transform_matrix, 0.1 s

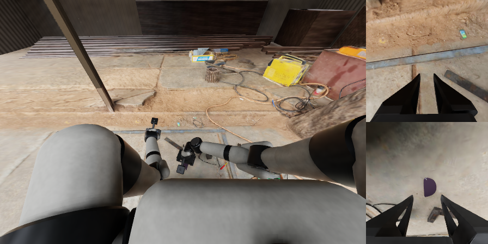R 404 38 43, -1 -6 -100, 33 94 -7, 62. L 615 270 92, 69 3 -73, -7 -99 -10, 30. Base. Camera 63 58 776, 70 1 -72, 1 -100 0
right matrix: -0.946 0.325 -0.013 0.404 0.325 0.943 -0.065 0.038 -0.009 -0.065 -0.998 0.043; gripper: 0.062
left matrix: 0.725 -0.073 0.685 0.615 -0.124 -0.992 0.026 0.270 0.678 -0.104 -0.728 0.092; gripper: 0.030
base: 0.000 0.000 0.000

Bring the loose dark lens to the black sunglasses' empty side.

right matrix: -0.950 0.313 -0.020 0.404 0.314 0.947 -0.068 0.041 -0.002 -0.071 -0.997 0.042; gripper: 0.061
left matrix: 0.725 -0.073 0.685 0.608 -0.124 -0.992 0.026 0.270 0.678 -0.104 -0.728 0.093; gripper: 0.029
